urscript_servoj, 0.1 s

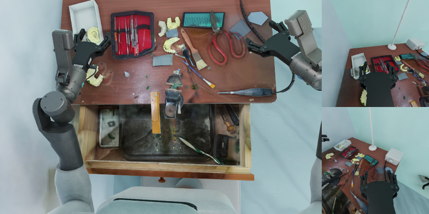R joints 5 31 9 -114 12 52 46, 490 -228 172, 72 52 -46, 58 -81 -1, 72. L joints 2 14 -9 -124 -12 54 -14, 511 242 173, 91 -19 -37, -20 -98 1, 72. Camera 166 -68 952, 16 14 -98, 1 -99 -14
servoj([0.0941, 0.5360, 0.1559, -1.9891, 0.2104, 0.9030, 0.8013]) # right
rq_move(0) # right
servoj([0.0338, 0.2408, -0.1512, -2.1627, -0.2073, 0.9399, -0.2415]) # left
rq_move(0) # left

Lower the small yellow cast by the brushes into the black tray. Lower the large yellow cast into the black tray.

servoj([0.2532, 0.5917, -0.0440, -1.8860, 0.1842, 0.9137, 0.8697]) # right
servoj([0.1353, 0.2895, -0.2027, -2.2035, -0.2347, 0.9361, -0.2813]) # left
